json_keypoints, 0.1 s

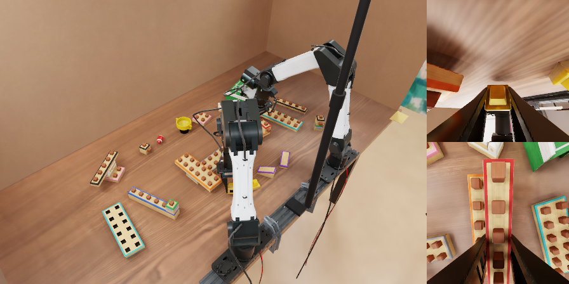R 376 -213 64, 26 -4 -97, -15 -99 0, 31. L 189 106 26, -35 30 -89, -65 -76 0, 31. Camera -251 601 912, 52 -48 -70, -68 -73 0
{"right": {"points": [345.5, -208.2, 180.4, 380.0, -187.3, 64.5, 372.5, -238.2, 64.5]}, "left": {"points": [230.8, 69.8, 132.1, 172.1, 87.0, 25.8, 205.2, 125.3, 25.8]}}

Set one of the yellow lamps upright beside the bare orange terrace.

{"right": {"points": [345.5, -208.2, 180.4, 379.1, -193.5, 64.5, 373.4, -232.0, 64.5]}, "left": {"points": [248.5, 75.1, 207.2, 215.0, 78.4, 90.4, 238.4, 109.1, 91.0]}}
